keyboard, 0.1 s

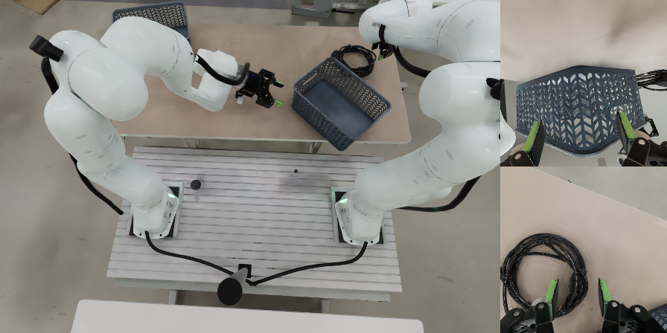R 497 805 771, 24 97 8, 31 0 -95, 47. L 123 856 611, 88 46 -8, 9 0 100, 82. Camera 933, 0 94 35, 100 0 0

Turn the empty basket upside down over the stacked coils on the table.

R> r6 x1 L> d2 s1
